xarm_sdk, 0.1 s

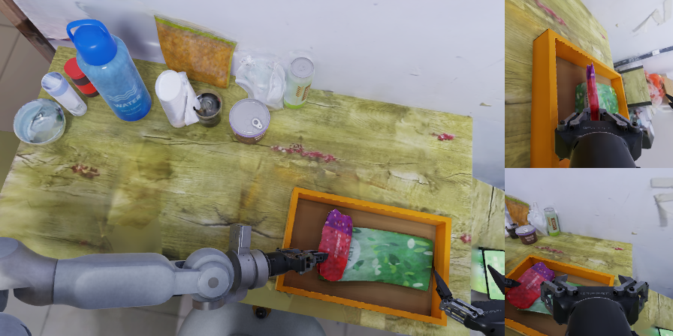R 305 -334 197, 80 23 -56, 28 -96 1, 102. L 297 -99 66, 32 -80 -51, -14 -57 81, 16. Camera 202 64 936, 29 4 -96, 18 -98 1
right.set_servo_cartesian([305.3, -334.5, 196.9, 179.4, -55.8, 16.6])
right.set_gripper_position(850)
left.set_servo_cartesian([296.8, -98.7, 66.2, 122.0, -17.3, 11.3])
left.set_gripper_position(133)

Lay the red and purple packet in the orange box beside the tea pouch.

left.set_servo_cartesian([293.7, -98.8, 58.3, 132.7, -14.8, 8.4])
left.set_gripper_position(382)
